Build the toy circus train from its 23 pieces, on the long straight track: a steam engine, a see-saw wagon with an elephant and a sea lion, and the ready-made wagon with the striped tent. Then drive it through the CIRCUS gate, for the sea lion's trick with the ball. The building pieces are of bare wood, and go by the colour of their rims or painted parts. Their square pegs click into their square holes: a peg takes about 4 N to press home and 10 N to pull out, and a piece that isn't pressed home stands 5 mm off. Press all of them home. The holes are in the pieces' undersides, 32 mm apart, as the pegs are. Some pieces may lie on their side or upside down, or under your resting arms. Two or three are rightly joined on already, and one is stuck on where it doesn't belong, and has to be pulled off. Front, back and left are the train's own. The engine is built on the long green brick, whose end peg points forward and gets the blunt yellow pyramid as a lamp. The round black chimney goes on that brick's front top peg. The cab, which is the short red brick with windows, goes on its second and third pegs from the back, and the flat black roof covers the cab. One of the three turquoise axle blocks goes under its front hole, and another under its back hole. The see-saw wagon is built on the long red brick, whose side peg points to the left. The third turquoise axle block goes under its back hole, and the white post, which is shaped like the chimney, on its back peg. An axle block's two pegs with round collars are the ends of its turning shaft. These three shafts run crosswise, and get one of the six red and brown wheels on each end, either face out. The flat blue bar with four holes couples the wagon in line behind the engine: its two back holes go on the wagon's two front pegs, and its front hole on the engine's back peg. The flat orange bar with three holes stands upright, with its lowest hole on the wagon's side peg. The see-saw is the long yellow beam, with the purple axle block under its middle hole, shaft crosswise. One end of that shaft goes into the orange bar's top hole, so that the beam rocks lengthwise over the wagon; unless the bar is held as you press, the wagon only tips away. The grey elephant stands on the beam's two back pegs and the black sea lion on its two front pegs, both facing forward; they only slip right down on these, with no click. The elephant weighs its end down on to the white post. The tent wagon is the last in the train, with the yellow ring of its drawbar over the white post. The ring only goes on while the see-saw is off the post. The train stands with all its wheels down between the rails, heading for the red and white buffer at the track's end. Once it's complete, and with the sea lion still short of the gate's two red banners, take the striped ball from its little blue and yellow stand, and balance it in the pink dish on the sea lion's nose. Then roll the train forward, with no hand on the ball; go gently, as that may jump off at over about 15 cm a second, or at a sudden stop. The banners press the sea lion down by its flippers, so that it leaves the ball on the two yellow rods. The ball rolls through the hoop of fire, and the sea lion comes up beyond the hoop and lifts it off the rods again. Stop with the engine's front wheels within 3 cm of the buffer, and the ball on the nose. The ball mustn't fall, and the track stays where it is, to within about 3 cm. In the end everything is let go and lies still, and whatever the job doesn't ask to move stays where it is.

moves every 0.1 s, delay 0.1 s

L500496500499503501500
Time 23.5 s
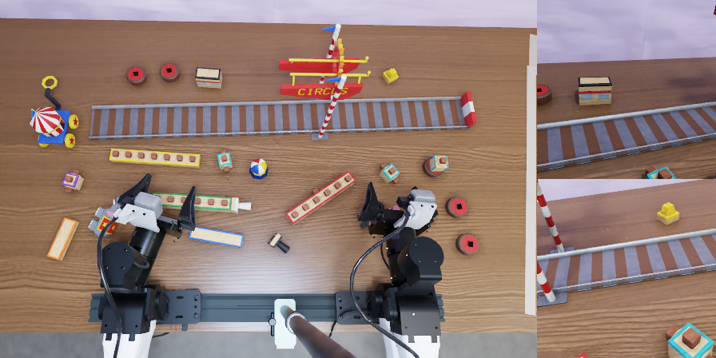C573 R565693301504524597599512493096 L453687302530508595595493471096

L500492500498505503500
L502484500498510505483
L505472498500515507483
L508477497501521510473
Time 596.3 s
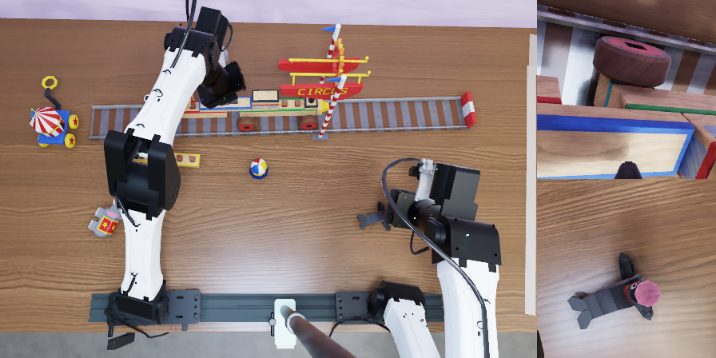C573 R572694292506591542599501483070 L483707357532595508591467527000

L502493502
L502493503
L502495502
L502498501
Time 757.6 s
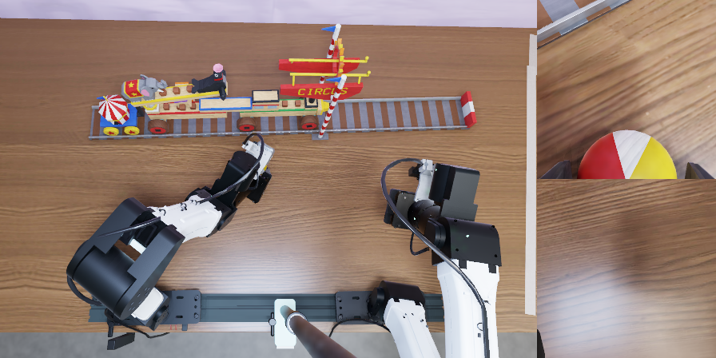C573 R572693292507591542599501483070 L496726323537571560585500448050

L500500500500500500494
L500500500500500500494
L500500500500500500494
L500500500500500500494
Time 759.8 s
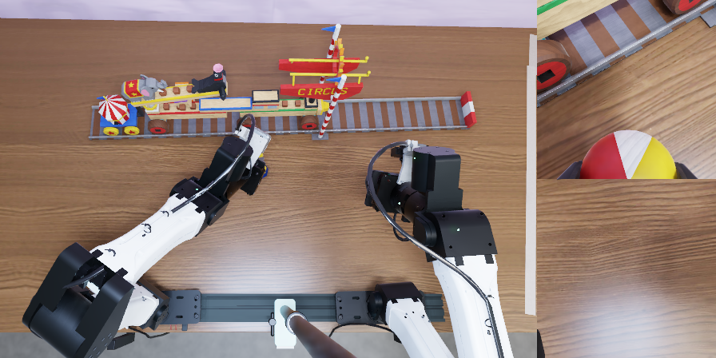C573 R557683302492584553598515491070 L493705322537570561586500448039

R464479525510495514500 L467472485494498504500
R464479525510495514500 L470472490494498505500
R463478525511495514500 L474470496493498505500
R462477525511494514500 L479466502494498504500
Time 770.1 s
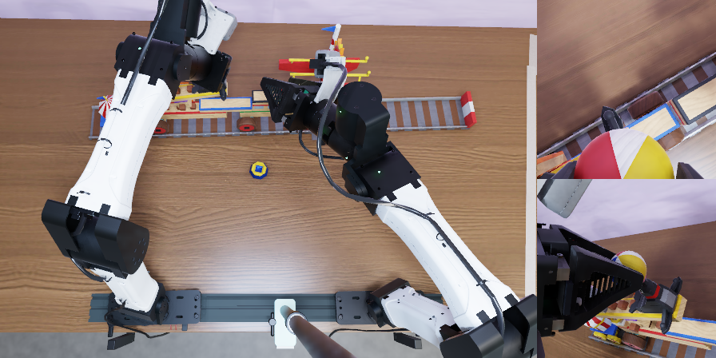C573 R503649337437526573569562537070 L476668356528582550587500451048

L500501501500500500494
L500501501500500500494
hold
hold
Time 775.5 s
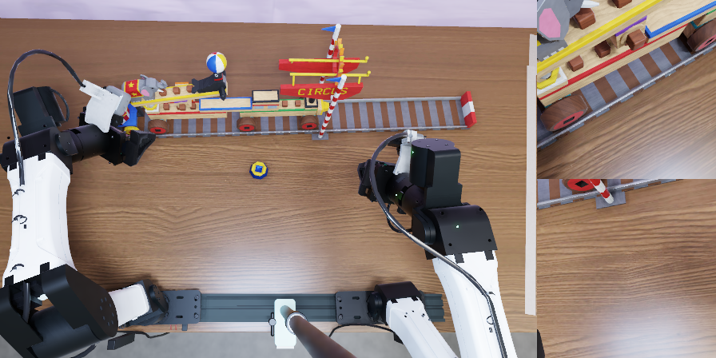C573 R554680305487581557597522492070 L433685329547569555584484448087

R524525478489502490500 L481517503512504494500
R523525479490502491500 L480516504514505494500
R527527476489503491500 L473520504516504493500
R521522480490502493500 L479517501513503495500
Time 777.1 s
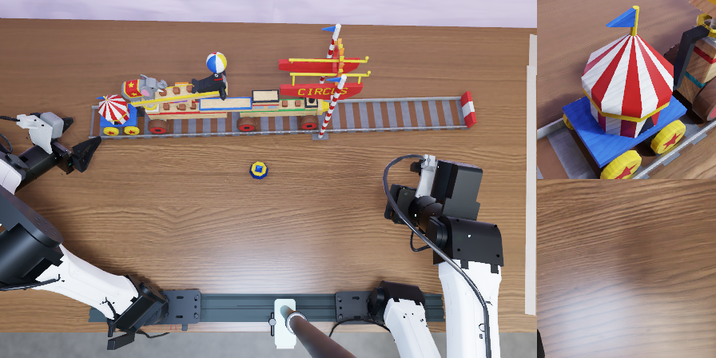C573 R571691294506589545598502483070 L396707340554538575582495443087

R502511491495500499500 L504500508509507496500
R502508492496500499500 L510497506508507497500
R501505495 L512497506508507496500
R501502497 L515499505506507496500
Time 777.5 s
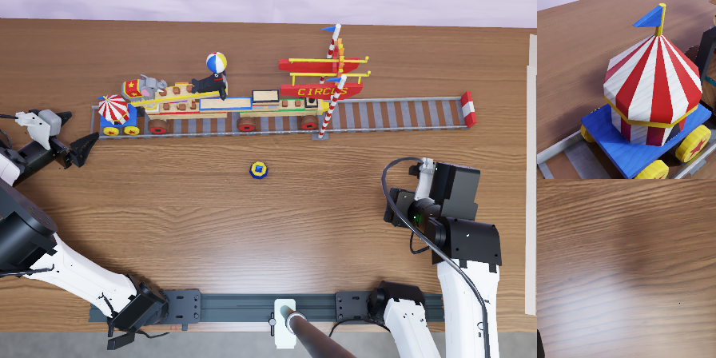C573 R572693293506590542599501483070 L395708343557533575580499440087

L514500504505506496500
L512499504505506496500
L511498503505505496500
L511499504504505496500
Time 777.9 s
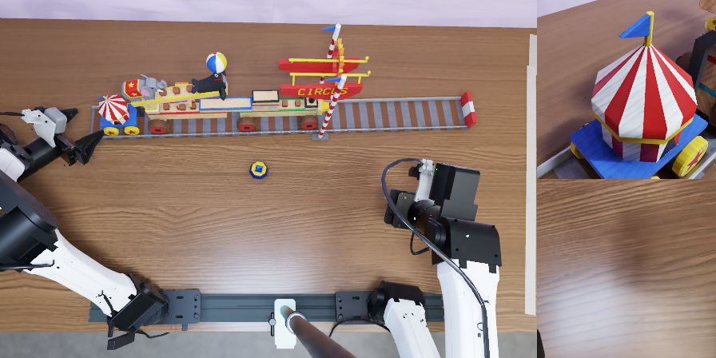C573 R572693292507591541599500483070 L397709345561531573577500436087

L512500502503505496500
L510499501503504496500
L508498499503503496500
L507498497502502496500
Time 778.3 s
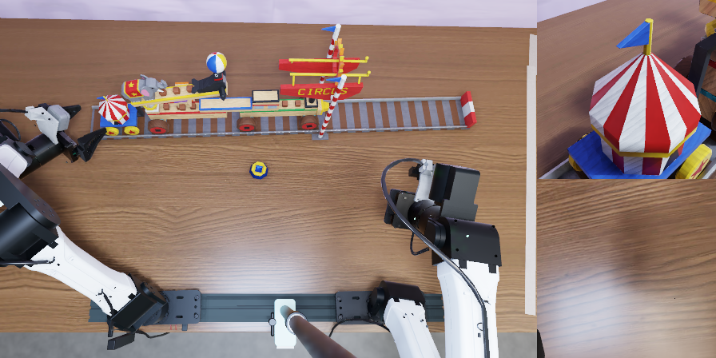C573 R572693292507591541599500483070 L399709347562530572575501434087

L506498497502502496500
L507499496502502495500
L506499496501502496500
L505501497501502497500
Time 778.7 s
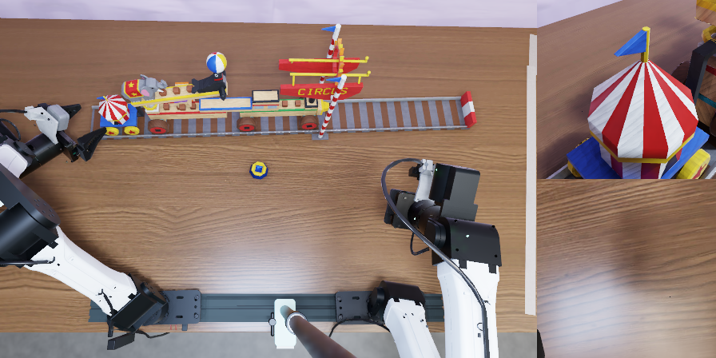C573 R572693292507591541599500483070 L399708347563528572575501434087

L504503497
L503504497
L502502498
L501501499
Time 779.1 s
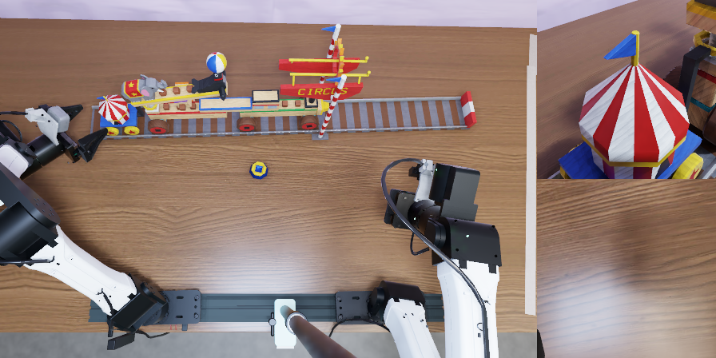C573 R572693292507591541599500483070 L400708347565526572574501433087

hold
hold
L502502502
L504502505
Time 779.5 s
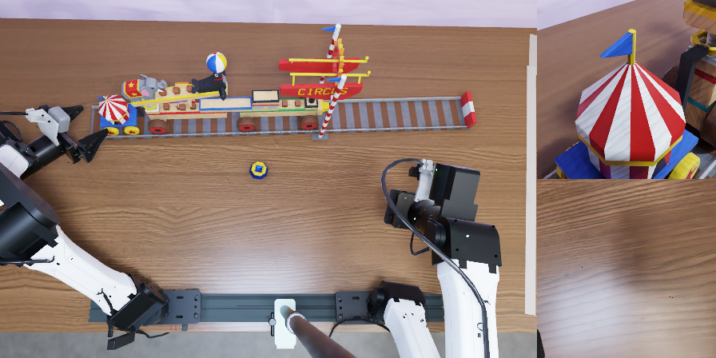C573 R572693292507591541599500483070 L400708346565526571574500433087

L505503507
L505502509
L504502510
L502502510
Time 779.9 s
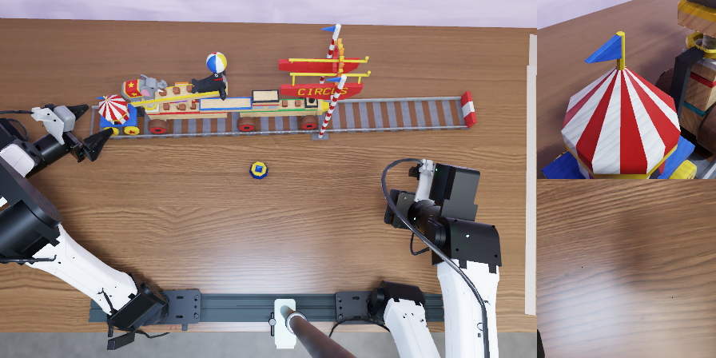C573 R572693292507591541599500483070 L403709348566526570573500432087

L502502510
L501502510
L501503510
L501503511
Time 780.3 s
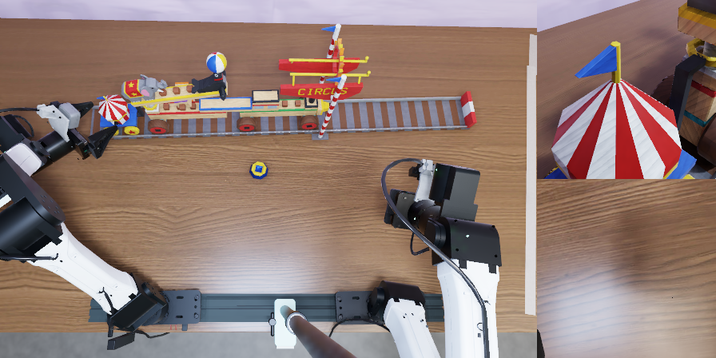C573 R572693292507591541599500483070 L405710350567525570573499431087

L501504511499498502500
L501505511499497502500
L501506511499497502500
L500506511499497502500
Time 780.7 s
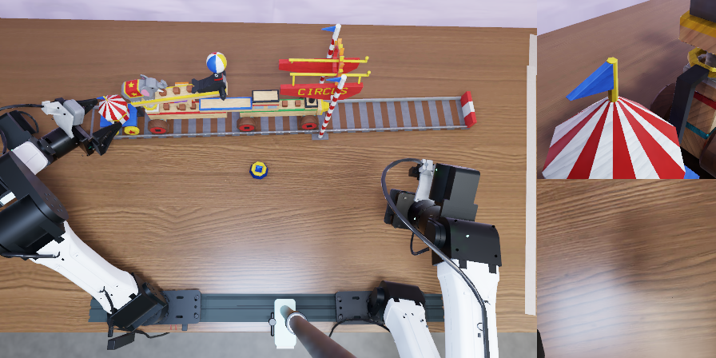C573 R572693292507591541599500483070 L408710352567524570572499431087

L498505511499497503500
L498504510499497503500
L498504511499496503500
L498504510499496503500
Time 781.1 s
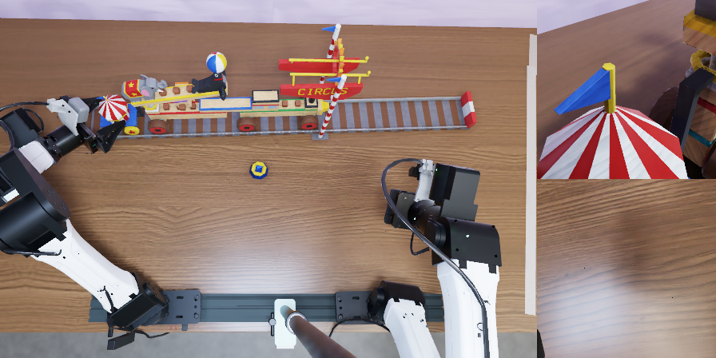C573 R572693292507591541599500483070 L409711353568524570572498431087

L497504508499497503500
L495503507499497503500
L494503506500497503500
L493502506500497503500
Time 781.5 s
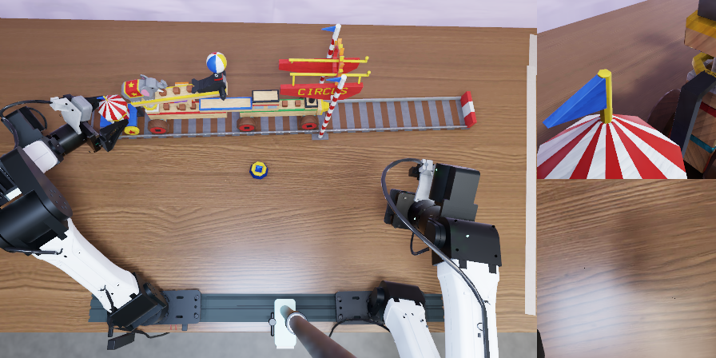C573 R572693292507591541599500483070 L410711354568524570572498431087

L493502506500497503500
L494501505500497503500
L496500504500498502500
L497499502
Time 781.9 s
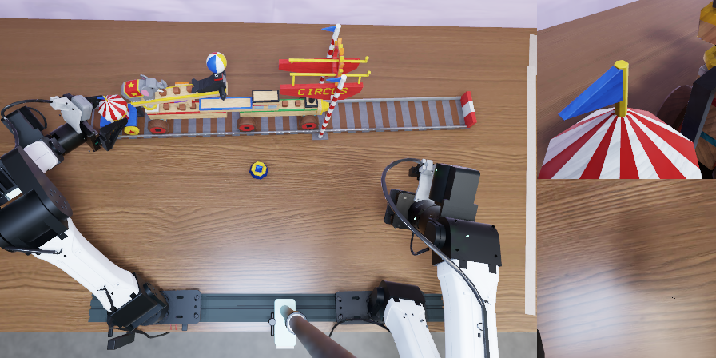C573 R572693292507591541599500483070 L409712355566526571573499432087

L498499501
hold
hold
hold
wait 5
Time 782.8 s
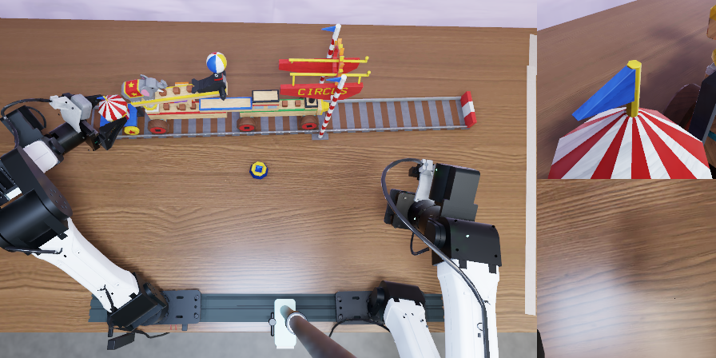C573 R572693292507591541599500483070 L409712356565526571574499433087

hold
L500499500500500500495
L500500500500500500495
L501500499500500500490
L500500499500500500490
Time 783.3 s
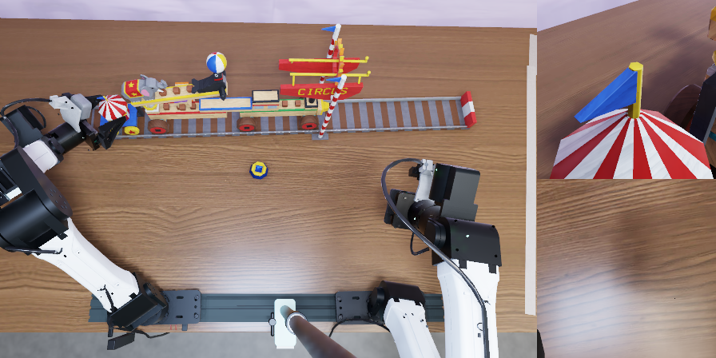C573 R572693292507591541599500483070 L409712356565526571574500433082

L500500500500500500490
L500500500500500500490
L500500500500500500490
L500500500500500500490
